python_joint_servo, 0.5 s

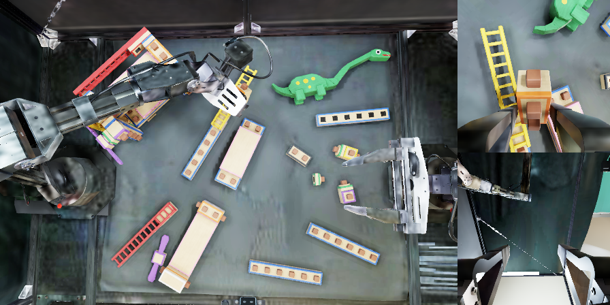R joints -1 -52 63 -2 -24 2, -7 -162 361, -2 98 20, -100 -2 0, 60. L joints 29 14 9 -12 45 -13, 204 32 107, 5 -40 -92, -68 -69 26, 31. Camera -6 5 862, 10 6 -99, 0 -100 -6
right.servo_j([-0.011, -0.908, 1.104, -0.026, -0.416, 0.036])
right.gripper.move(0.060)
left.servo_j([0.513, 0.252, 0.152, -0.212, 0.793, -0.224])
left.gripper.move(0.031)

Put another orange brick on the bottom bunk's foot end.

right.gripper.move(0.061)
left.servo_j([0.548, 0.299, 0.108, -0.334, 0.858, -0.519])
left.gripper.move(0.000)
